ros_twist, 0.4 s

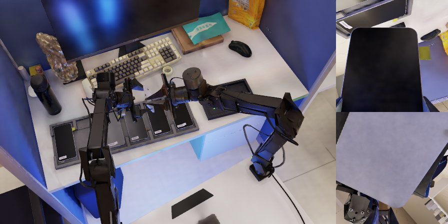R 353 -6 258, 44 86 -26, -65 11 -75, 11. L 404 -25 183, -6 -84 -54, 90 -29 34, 76. Camera -226 225 1209, 45 -24 -86, -48 -88 -1

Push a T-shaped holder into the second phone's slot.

right_twist: {linear: {x: 0.004, y: 0.005, z: -0.001}, angular: {x: 0.00, y: 0.00, z: 0.00}}
right_gripper: {position: 0.000}
left_twist: {linear: {x: -0.001, y: 0.000, z: 0.003}, angular: {x: -0.01, y: 0.02, z: 0.01}}
left_gripper: {position: 0.062}
